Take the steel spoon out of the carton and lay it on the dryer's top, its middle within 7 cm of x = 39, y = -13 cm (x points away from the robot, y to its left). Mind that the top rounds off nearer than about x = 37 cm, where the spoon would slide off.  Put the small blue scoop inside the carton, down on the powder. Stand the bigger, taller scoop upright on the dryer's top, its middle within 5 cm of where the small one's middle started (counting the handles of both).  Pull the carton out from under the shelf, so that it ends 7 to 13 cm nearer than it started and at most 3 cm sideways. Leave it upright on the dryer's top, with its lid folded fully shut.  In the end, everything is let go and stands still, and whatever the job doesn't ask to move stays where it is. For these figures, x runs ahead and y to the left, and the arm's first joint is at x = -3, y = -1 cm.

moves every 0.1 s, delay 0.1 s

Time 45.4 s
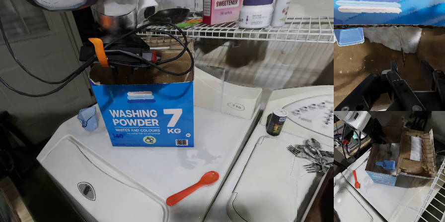C534 R467549380482582554402481495036e378466286

hold
R498509505
R497518511
R497518511
R497522514
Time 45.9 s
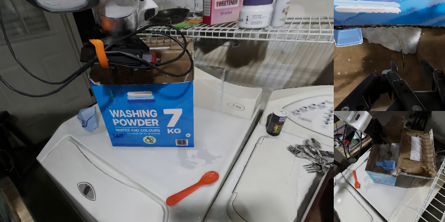C534 R466550381480582553402480494036e379466287

R497523514
R497522513
R497517509
R497515508
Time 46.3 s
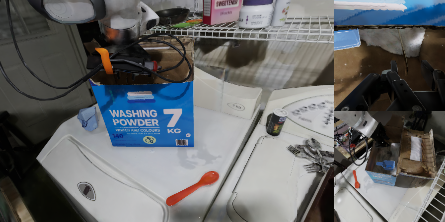C534 R465556385479583552402479494036e381466291

R497513507502502498500
R496512507502502498500
R496513506
R496513506
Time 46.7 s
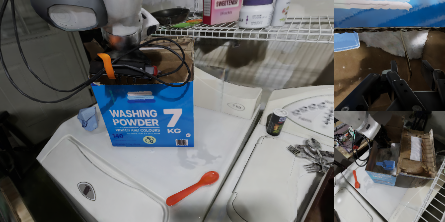C534 R465559387479582553402479494036e382466292

R496512506
R496512506
R497509504500502498464
R497507502500502498464
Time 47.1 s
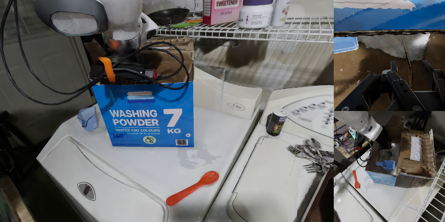C534 R465561388479582553402479494034e383466293

R498505501501502498467
R498504501501502498476
R498504500501502498485
R498504500501502499495
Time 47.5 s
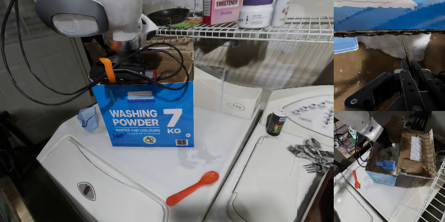C534 R465561389480582553402480494005e383466294

R497504500
R497504499
R497504498
R497504498
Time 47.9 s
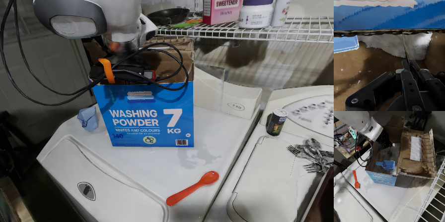C534 R465561389481582554402480495003e383466293

R497504499
R497504499
R497504499
R498504499
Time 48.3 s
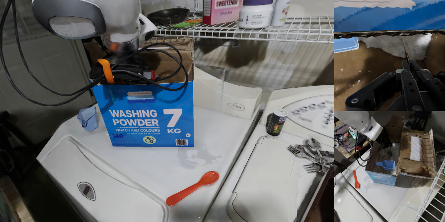C534 R465561389482582554402481496003e382466293

R498504499
R498504499
R498504499
R498504499
R498504499
R498504498
R498504498
R498487499
R498470500
R493450497497496495497
R489433493494493491497
R481420487492490486497
R476415483490488483497
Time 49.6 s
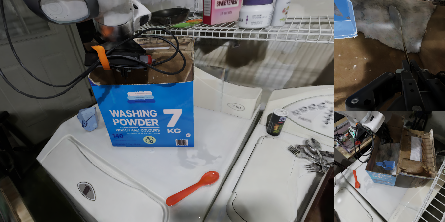C534 R462549390485585550401489489003e377466287

R473416478489488482497
R472419476489488481497
R474421475488488481497
R476424475487488480497
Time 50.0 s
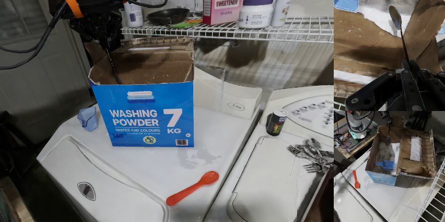C534 R452526387496591542404508473003e368467277

R486445479490493486497
R496466484493498492497
R504485487495502497497
R509495488495503500497
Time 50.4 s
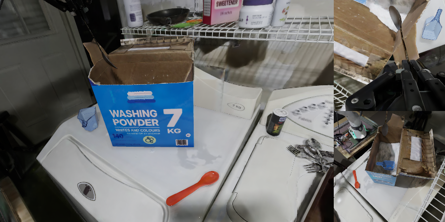C534 R447513384504593538408518464003e363469272

R509497490495504500497
R507495493497503500497
R505494497498502500497
R502495500
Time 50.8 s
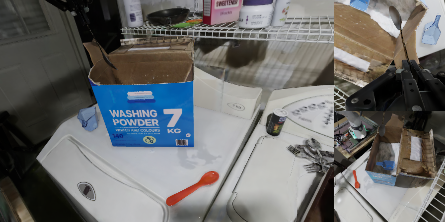C534 R449513381505594534408517466003e363468272

R501497501
hold
hold
hold
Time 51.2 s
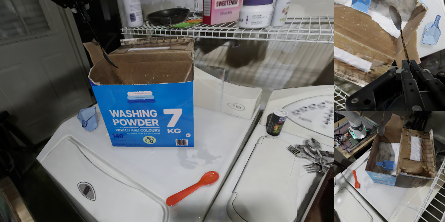C534 R449512381505594534407517466003e364468273

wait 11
R502504488496498494497
R506508476492495487497
R509512466489493482497
R509515461488491480497
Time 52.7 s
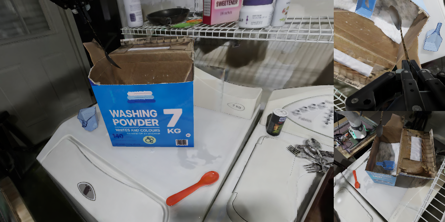C534 R451513378510595528409521463003e363469272

R510517460488490478497
R511519460488489478497
R511522462488488477497
R511524464488488477497
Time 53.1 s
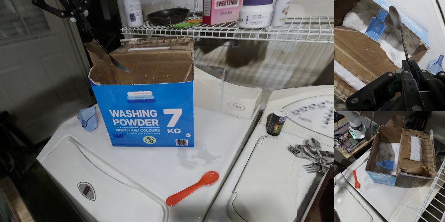C534 R454516368528595516418532453003e357471267

R510526467488488477497
R509527468487488478497
R509533469489488481497
R509538469491488484497
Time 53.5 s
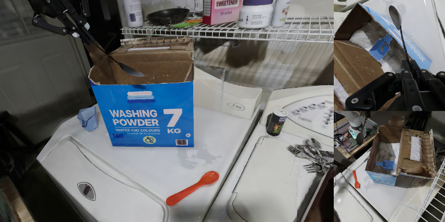C534 R457523359547588508431541440003e349475262

R509540469493488488497
R508543472494488490497
R508545476495488491497
R507547479495488491497
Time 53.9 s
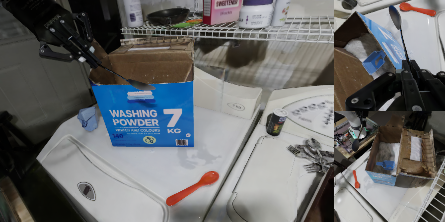C534 R461534351557582505443544430003e344479259

R504537485496490494497
R504537486496490494497e490506497
R505538488496490494497
R506544487496489493497
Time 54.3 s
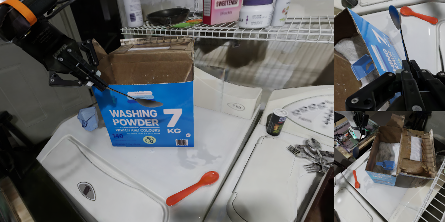C534 R462546347562578506452543423003e341480259

R504537489498492495497
R503540490497493495497
R503542492497492495497
R503548493496491494497e504481540
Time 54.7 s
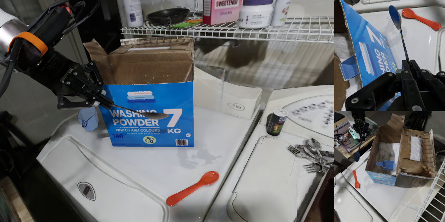C534 R464556344566574508463542417003e339479262

R502540494497494497497e507483535
R498543498498494498497
R495543503499494498497
R493549504499493498497
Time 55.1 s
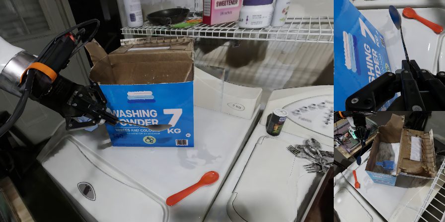C534 R464568343571569511474541412003e341475272

R493543502500495501497
R491541507501495502497e541482521
R489539514501494501497
R486541520502493501497
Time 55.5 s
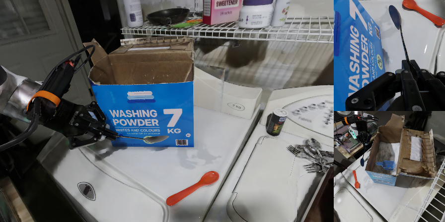C534 R460581343572568515481539410003e347470281

R490532517501495501497
R491533515501496501497
R494533512501496500497
R494533510501497500497
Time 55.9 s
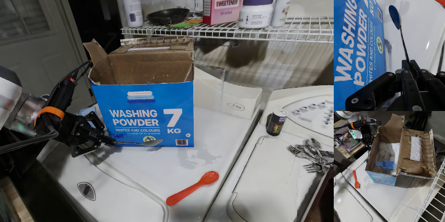C534 R456590347572567520488540409003e358467282

R494532509500497501497
R496529506
R499525504
R502521502
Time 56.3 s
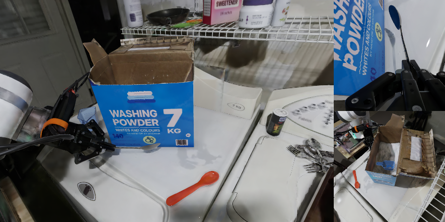C534 R453597349571567522491540409003e365466285

R503518501
R503516500
R502515500
R502514500
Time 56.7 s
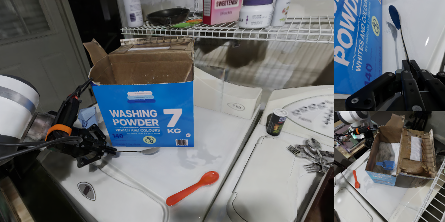C534 R453602350571567522491540409003e370465289

R501514500
R502511500e510499515
R502508499e507500512
R502505499
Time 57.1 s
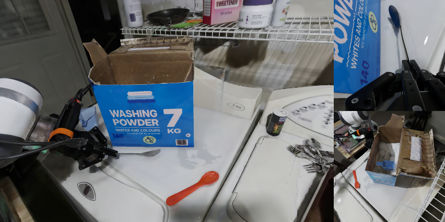C534 R453604350571567522491540409003e373465291

R503504498
R503503497
R503503496
R502503497
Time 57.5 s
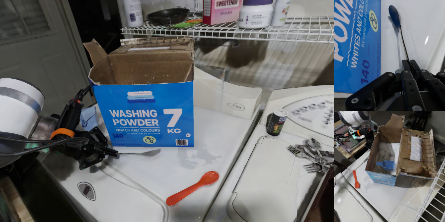C534 R453605351571567522491540409003e373465292

R501503498
R500503499
R499502499
R499502499
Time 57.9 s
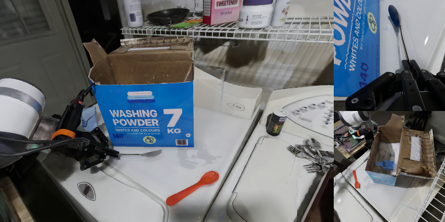C534 R454605350571567522490540409003e374465293

R499502499
R499502499
R499502499
R499502499
R499501499
R499501499
R499501499
R499501499
R499501499
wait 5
R498501498
R497501497
R497501497
R497500497
R497500497500500500533
R497500497500500500533
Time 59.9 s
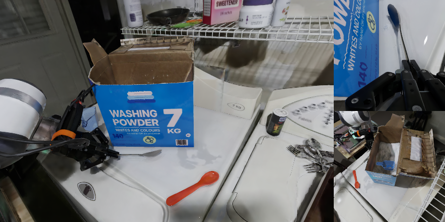C534 R454605350571567522490540409004e374465293

R497500497500500500532
R499497499501500499522
R501495501501500498514
R501494501501500498505
